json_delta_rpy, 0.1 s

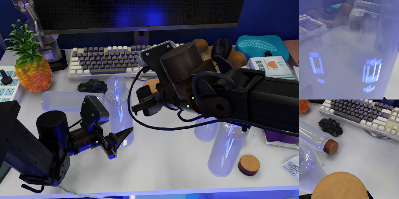R 402 -4 199, 73 32 -60, 41 -91 1, 49. L 423 80 71, 47 -87 -13, -88 -47 1, 63. Camera -25 56 625, 69 -8 -72, -11 -99 0

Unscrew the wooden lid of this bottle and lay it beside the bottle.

{"right": {"position": {"x": -0.3, "y": -0.1, "z": -14.2}, "rotation": {"roll": -0.2, "pitch": 0.0, "yaw": -0.3}, "grip": 0.09}, "left": {"grip": 0.25}}
